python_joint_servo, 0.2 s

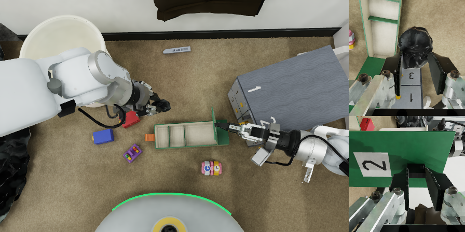R joints -38 46 -36 62 -80 32 53, 402 -76 241, 25 96 -14, -1 14 99, 22. L joints -14 -53 84 -82 126 -29 -25, 463 98 205, 5 -35 -93, 97 23 -4, 33. Camera 306 1 860, 19 8 -98, 3 -100 -7
right.servo_j([-0.659, 0.800, -0.636, 1.077, -1.389, 0.560, 0.927])
right.gripper.move(0.022)
left.servo_j([-0.243, -0.922, 1.472, -1.439, 2.197, -0.502, -0.430])
left.gripper.move(0.033)

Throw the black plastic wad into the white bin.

right.gripper.move(0.009)
left.servo_j([-0.325, -0.830, 1.470, -1.432, 2.200, -0.498, -0.520])
left.gripper.move(0.018)
